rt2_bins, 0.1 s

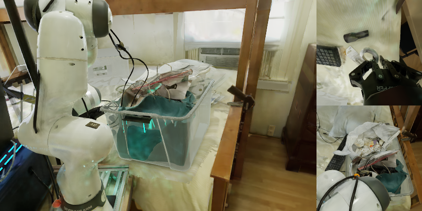R 466 176 63, 19 10 -98, -77 63 -9, 19. Camera -411 -270 657, 89 6 -46, 3 -100 -6

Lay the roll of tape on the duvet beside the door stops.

0 128 128 125 128 128 128 255
